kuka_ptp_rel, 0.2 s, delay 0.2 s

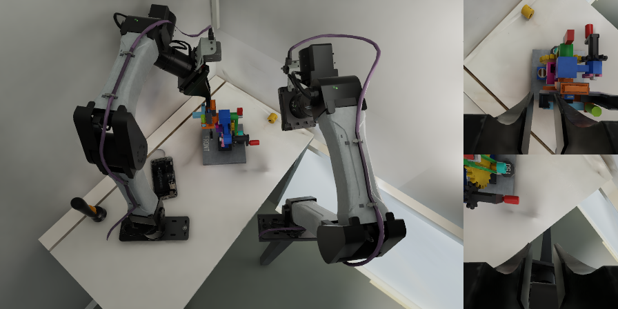R joints 6 61 76 -74 -5 -2, 207 -170 242, 50 14 -86, 17 -98 -6, 25. L joints -10 99 101 -77 49 70, 326 43 241, 5 -77 -64, -100 -6 0, 23. Camera -192 -8 837, 47 -2 -88, -2 -100 1

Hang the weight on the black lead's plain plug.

R: PTP_REL {A1 0.48, A2 -0.14, A3 -0.39, A4 0.95, A5 0.84, A6 1.53}
R: GRIP(25.3)
L: PTP_REL {A1 -0.09, A2 0.08, A3 0.63, A4 -0.55, A5 -0.04, A6 -0.13}
L: GRIP(23.7)
